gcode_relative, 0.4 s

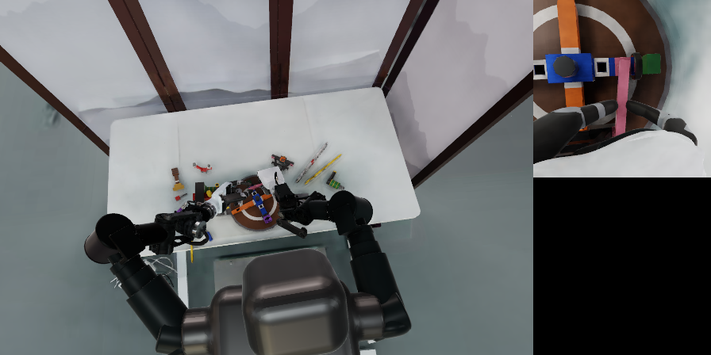R 471 23 53, -1 33 -94, 94 33 11, 8, tips -28 137 180, -34 163 189, -34 130 137, -57 133 135, -75 133 133. L 404 58 216, 22 -97 6, 84 16 -52, 25, tips 47 129 181, 54 170 189, 48 129 136, 70 130 131, 89 132 128. Camera 40 19 1244, 36 -2 -93, -8 -100 -2

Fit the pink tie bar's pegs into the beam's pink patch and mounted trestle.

T1 G91 G1 X-1.0 Y1.0 Z4.3 A0.1 B-0.3 C0.0 S27.4
T1 M100 (thumb) -1.7 -4.5 2.6
T1 M100 (index) -1.5 7.3 2.5
T2 G91 G1 X0.0 Y0.0 Z0.0 A0.0 B0.0 C0.0 S27.0
